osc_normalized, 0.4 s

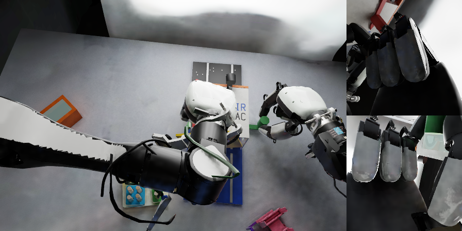R 492 -137 51, -11 86 -50, -99 -13 0, 21, tips 46 95 67, 50 47 71, 28 75 5, 41 72 -10, 52 72 -28. L 401 -8 141, 6 -47 -88, 99 14 0, 19, tips 35 -95 73, 37 -49 73, 22 -73 10, 36 -72 -4, 50 -71 -18. Camera 163 20 731, 40 9 -91, 21 -98 0

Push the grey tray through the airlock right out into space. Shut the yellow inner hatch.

[0.000, 0.000, 0.000, 0.000, 0.000, 0.000, 0.99, 0.000, 0.000, 0.000, 0.000, 0.000, 0.000, 0.000, 0.000, 0.000, 0.000, 0.000, 0.000, 0.000, 0.000, 0.000, 0.014, -0.109, -0.057, 0.000, 0.000, 0.000, 1.00, 0.000, 0.000, 0.000, 0.000, 0.000, 0.000, 0.000, 0.000, 0.000, 0.000, 0.000, 0.000, 0.000, 0.000, 0.000]
